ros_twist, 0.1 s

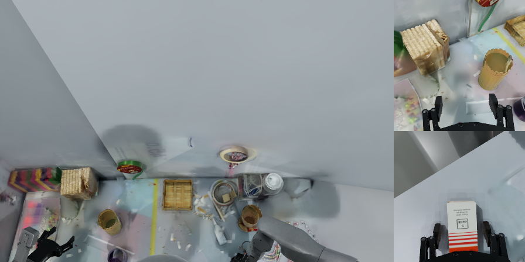R 163 -196 22, -33 19 -93, 50 87 0, 63. L 253 422 175, 74 -33 -59, -38 -92 3, 71. Camera 71 -50 1278, 46 2 -89, 1 -100 -2

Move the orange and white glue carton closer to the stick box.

right_twist: {linear: {x: -0.002, y: 0.004, z: -0.011}, angular: {x: 0.02, y: -0.04, z: 0.05}}
right_gripper: {position: 0.023}
left_twist: {linear: {x: 0.000, y: 0.000, z: 0.000}, angular: {x: 0.00, y: 0.00, z: 0.00}}
left_gripper: {position: 0.071}
